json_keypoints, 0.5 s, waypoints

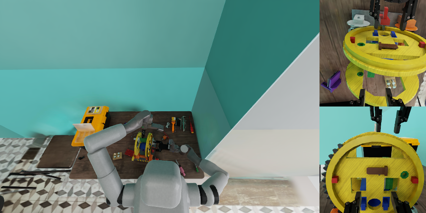R 366 61 157, 14 99 3, 99 -14 0, 52. L 408 148 276, -1 19 -98, -100 2 2, 35. Camera -48 -1 1192, 64 1 -77, 0 -100 -1
{"right": {"points": [349.3, -57.9, 152.3, 330.2, 65.9, 156.6, 401.8, 55.8, 156.4]}, "left": {"points": [409.2, 125.0, 393.7, 380.1, 148.7, 276.4, 435.3, 147.4, 275.5]}}

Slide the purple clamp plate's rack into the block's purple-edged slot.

{"right": {"points": [349.4, -57.9, 152.4, 330.0, 65.9, 156.3, 402.0, 55.8, 156.0]}, "left": {"points": [423.7, 191.2, 458.4, 409.0, 181.1, 338.0, 448.3, 192.0, 339.2]}}
